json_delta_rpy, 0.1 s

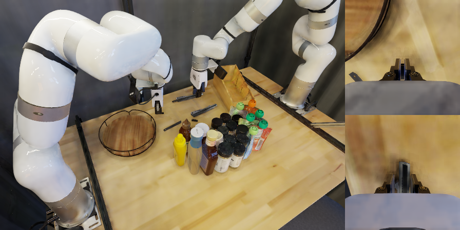R 292 -140 17, 0 0 -100, -99 12 0, 25. L 258 109 32, 0 1 -100, 90 -44 0, 6. Camera -389 396 690, 62 -35 -70, -49 -87 0

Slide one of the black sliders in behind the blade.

{"right": {"grip": 0.00}, "left": {"position": {"x": 8.9, "y": -12.3, "z": -0.6}, "rotation": {"roll": 0.4, "pitch": -0.2, "yaw": 3.6}, "grip": 0.02}}
